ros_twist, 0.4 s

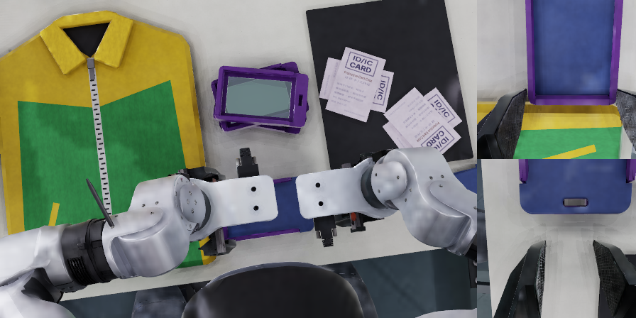R 171 -108 24, 0 39 -92, 100 1 1, 36. L 173 19 46, 0 -33 -94, -100 -1 0, 66. Camera 93 17 987, 15 -2 -99, -14 -99 0

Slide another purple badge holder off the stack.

right_twist: {linear: {x: 0.042, y: 0.020, z: 0.058}, angular: {x: -0.06, y: 0.01, z: -0.06}}
right_gripper: {position: 0.052}
left_twist: {linear: {x: 0.065, y: 0.263, z: 0.007}, angular: {x: 0.01, y: -0.02, z: 0.01}}
left_gripper: {position: 0.052}
